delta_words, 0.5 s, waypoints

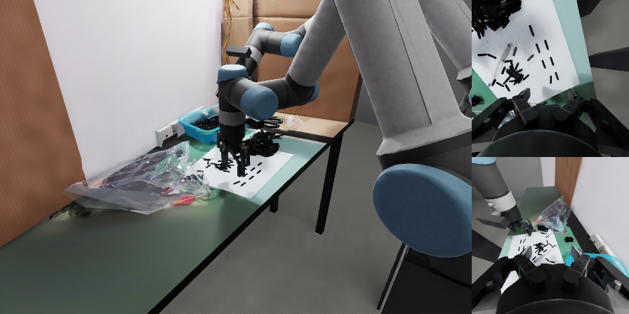R -28 340 996, -46 66 -60, -77 4 64, 85. L -11 484 769, 0 100 0, 55 1 -84, 85. Camera 549, 0 50 86, 100 0 0

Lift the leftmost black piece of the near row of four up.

R left 9 down 12 near 9 ccw 2 tipleft 2 L right 1 down 1 tipaway 0
